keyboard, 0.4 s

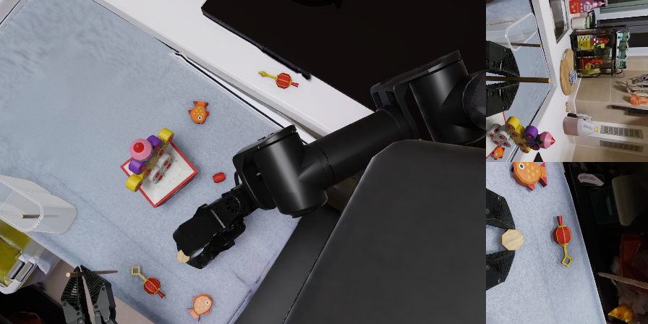R -116 894 13, -52 77 -38, -60 -1 80, 26. L -244 667 -20, -36 18 92, 93 1 37, 5. Camera 926, 0 97 22, 100 0 0

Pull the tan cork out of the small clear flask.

R> f7 x26 L> x5
